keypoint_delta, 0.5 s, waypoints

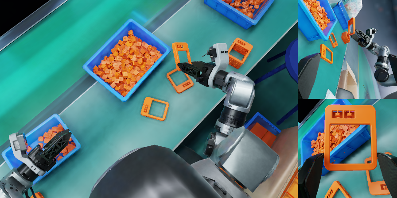R 116 649 303, -68 44 58, 70 63 34, 63. L -207 600 88, 66 6 75, 36 -90 -25, 82. Camera 776, 0 96 29, 100 0 0

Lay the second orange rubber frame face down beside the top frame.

R399491491474419366380437385 L576531562416407508455405544
